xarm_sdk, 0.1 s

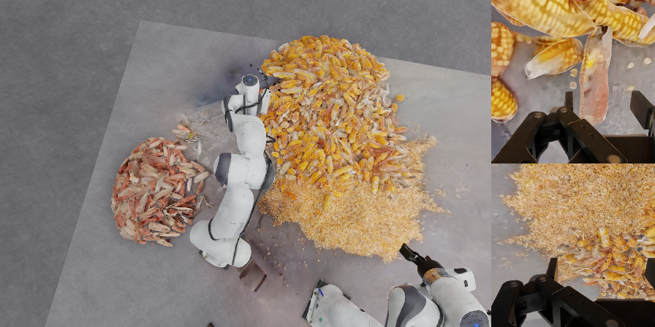R 348 -352 383, 45 0 -89, -1 100 0, 88. L 657 543 52, 1 0 -100, -96 -29 -1, 62. Camera 136 268 1374, 19 11 -98, 50 -87 0
right.set_servo_cartesian([347.9, -352.3, 383.1, 180.0, 26.6, -179.6])
right.set_gripper_position(846)
left.set_servo_cartesian([656.9, 543.2, 52.4, -179.7, 0.0, -73.0])
left.set_gripper_position(595)

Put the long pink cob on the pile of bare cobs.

left.set_servo_cartesian([660.0, 546.7, 19.6, -179.5, 0.2, -72.0])
left.set_gripper_position(573)
